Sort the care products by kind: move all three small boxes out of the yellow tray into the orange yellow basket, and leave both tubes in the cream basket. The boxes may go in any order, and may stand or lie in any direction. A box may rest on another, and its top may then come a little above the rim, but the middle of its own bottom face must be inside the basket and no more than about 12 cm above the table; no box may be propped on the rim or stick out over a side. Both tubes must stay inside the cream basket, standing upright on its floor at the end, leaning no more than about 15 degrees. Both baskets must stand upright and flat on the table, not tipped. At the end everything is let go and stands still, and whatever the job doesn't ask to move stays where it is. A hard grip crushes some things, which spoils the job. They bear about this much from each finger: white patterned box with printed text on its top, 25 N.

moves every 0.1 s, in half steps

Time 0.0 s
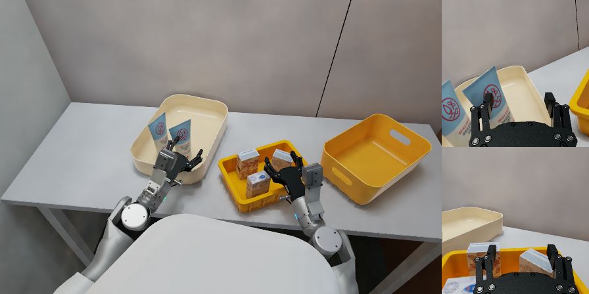C546 R541655395473489596596497527072e574670253 L477654406545491589586529459072e412665277

R490498488486498496500
R481498476473496491500
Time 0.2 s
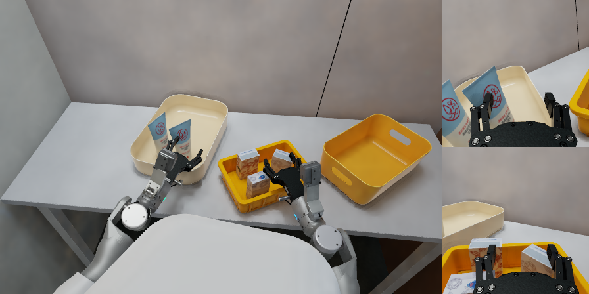C546 R540656394472497596596497528072e575670252 L477654406545491589586529459072e412665277

R476488467463492487500
R473488464456492485500
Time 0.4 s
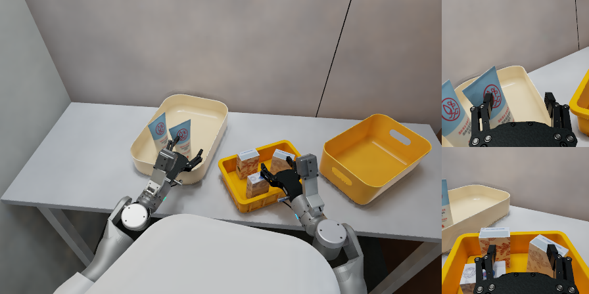C546 R537657390470514594595497531072e578669253 L477654406545491589586529459072e412665277

R474478466456492483500
R472478468454490484500
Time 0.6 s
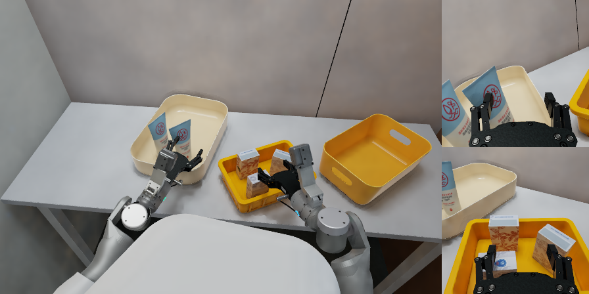C546 R535657387469529590594498533072e579668256 L477654406545491589586529459072e412665277

R475476470456490485500
R473474470458492485500
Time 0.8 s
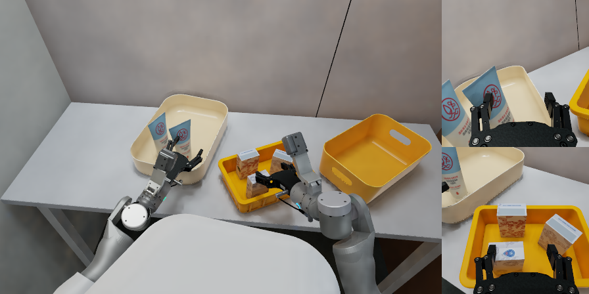C546 R533657384468547582593499537072e579667265 L477654406545491589586529459072e412665277

R472478473465494487500
R485494469464494481500e621380599
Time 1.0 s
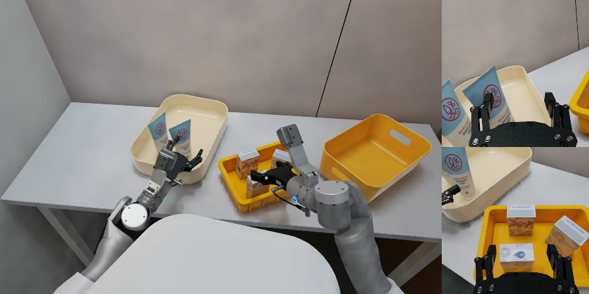C546 R528653382466554577592502539072e587661274 L477654406545491589586529459072e412665277

R494504472470496481500e589404573
R507506481479498483500e559430548
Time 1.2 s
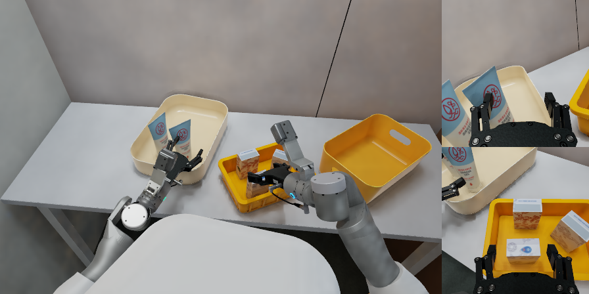C546 R527654379467561572591502540072e593654279 L477654406545491589586529459072e412665277

R512504490489500489500e532460524
R507498502
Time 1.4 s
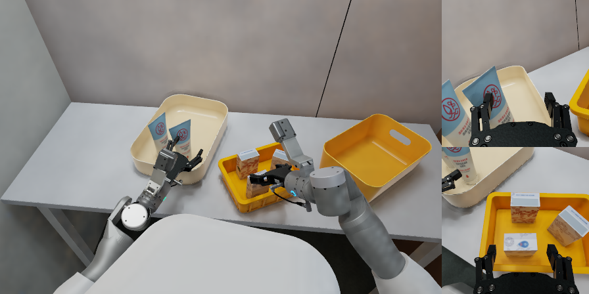C546 R528654379469564570592500540072e596650281 L477654406545491589586529459072e412665277

R500502500
hold
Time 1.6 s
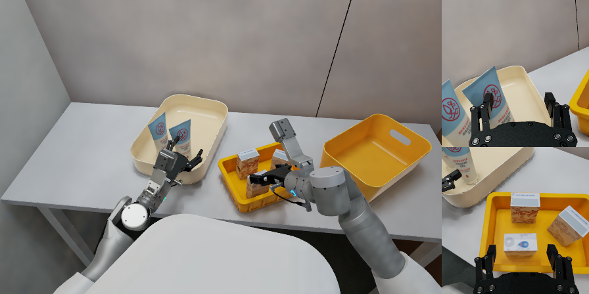C546 R528654379469564570592500540072e596650282 L477654406545491589586529459072e412665277

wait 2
R498524507
R494546514
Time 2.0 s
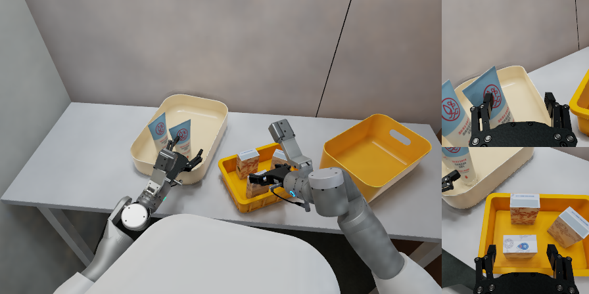C546 R528656380469564571592500540072e597650281 L477654406545491589586529459072e412665277

R493560512e529474494
R494558514e531468500
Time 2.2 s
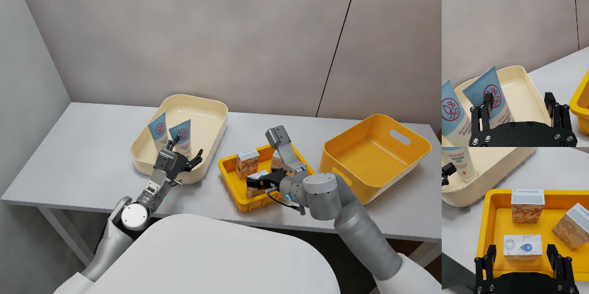C546 R527662382469564570592501540072e599648281 L477654406545491589586529459072e412665277

R498548515
R493542512
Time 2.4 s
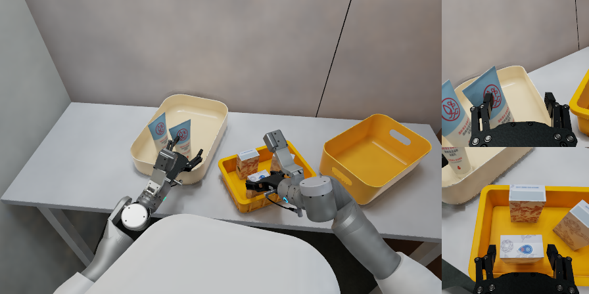C546 R527666383469564570592500540072e600647281 L477654406545491589586529459072e412665277

R495532512
R493530510e508488506
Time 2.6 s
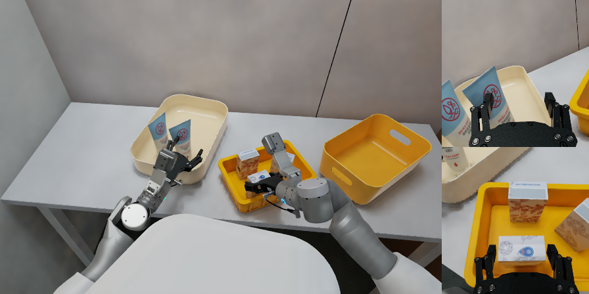C546 R526670384469564570592500540072e600646281 L477654406545491589586529459072e412665277

R495518505500498500494e512484505
R502508501499498498494
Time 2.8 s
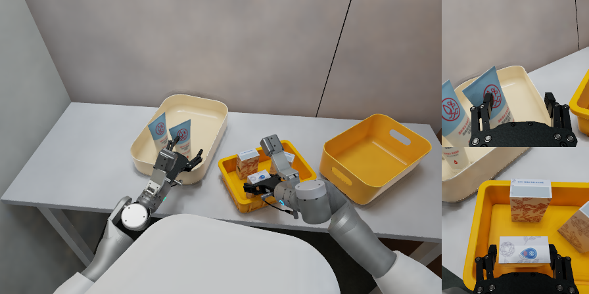C546 R526671385469564570591500541069e601645282 L477654406545491589586529459072e412665277

R502500501500500500487
R501500502500500500487
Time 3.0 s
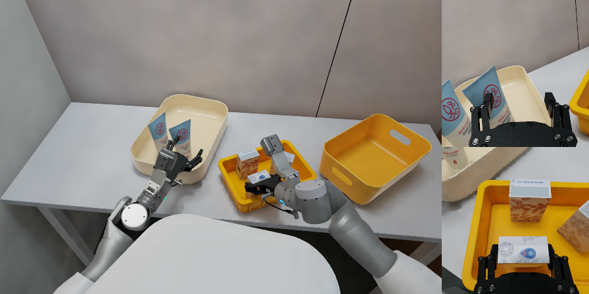C546 R526671385469564570591500541064e601645282 L477654406545491589586529459072e412665277

R500500500500500500487
R500500500500500500487
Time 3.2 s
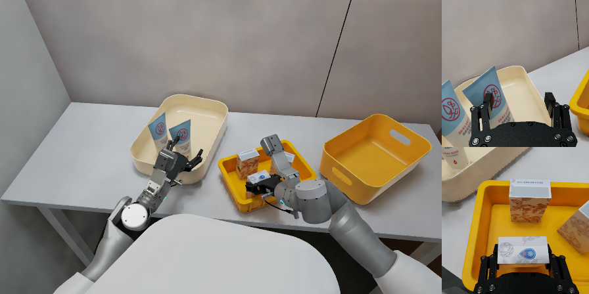C546 R526671385469564570591500541056e601645282 L477654406545491589586529459072e412665277

R500500500500500500487
R500500500500500500487
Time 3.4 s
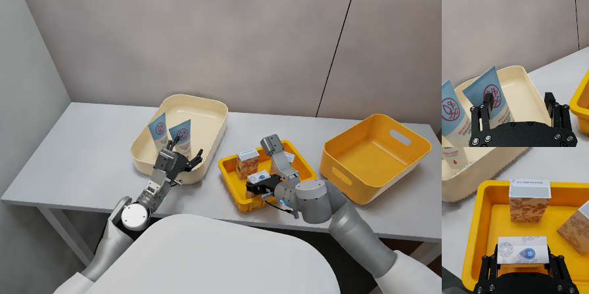C546 R526671385469564570591500541054e601645282 L477654406545491589586529459072e412665277

R500500500500500500494
R500500500500500500494
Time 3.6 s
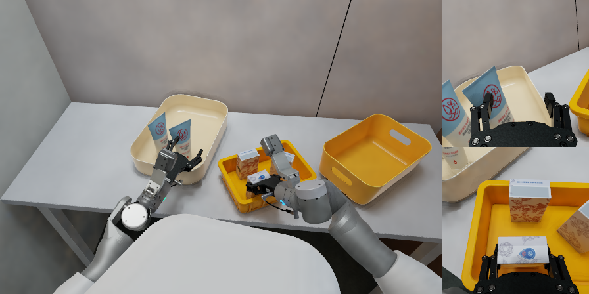C546 R526671385469564570591500541054e601645282 L477654406545491589586529459072e412665277

R500468500500500500494
R500434500500500500504
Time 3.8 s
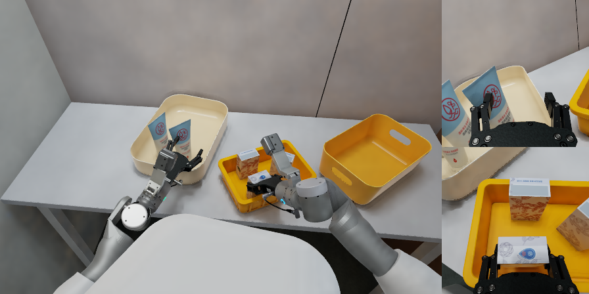C546 R526669384469566569591500541054e601644283 L477654406545491589586529459072e412665277

R505386509
R512364513e512450542
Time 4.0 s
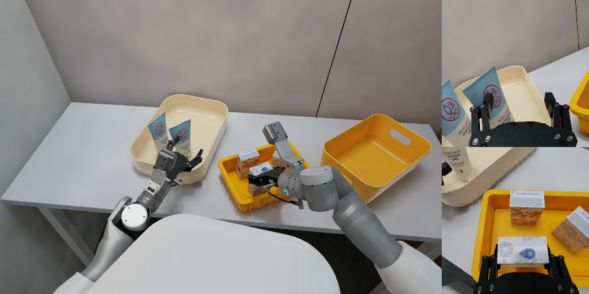C546 R527658384468566568591501541054e601642286 L477654406545491589586529459072e412665277

R540362524507498502500e531426535
R569372533508498498500
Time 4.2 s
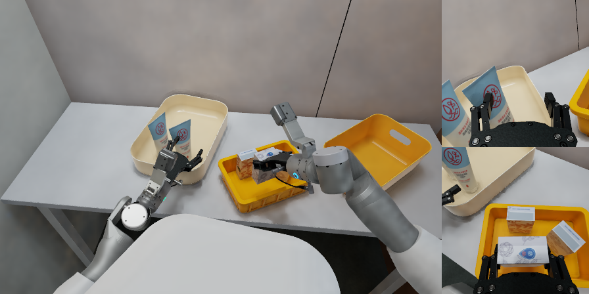C546 R531645386467565568590501543054e604635289 L477654406545491589586529459072e412665277

R600410545
R614436551e545428483
